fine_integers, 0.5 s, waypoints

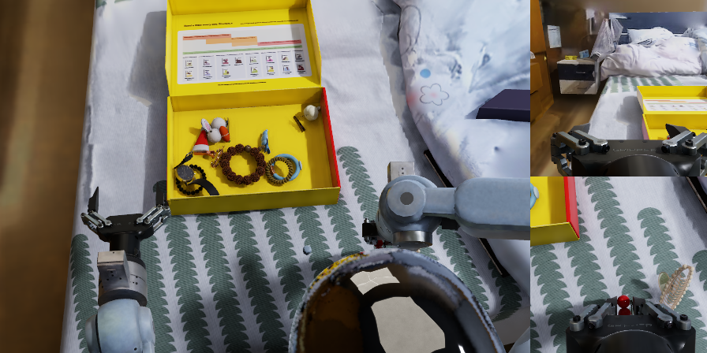R 372 -228 54, 20 -6 -98, -29 -96 0, 21. L 545 205 179, 96 -14 -24, -15 -99 -1, 103. Camera -41 104 1223, 46 -12 -88, -25 -97 0
37196,-22808,5375,30632,-4487,3216,2144,54513,20529,17942,23995,-1953,18879,10340

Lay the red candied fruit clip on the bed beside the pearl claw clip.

37073,-22935,3191,30624,-4487,3249,1458,54513,20529,17942,23995,-1953,18879,10340
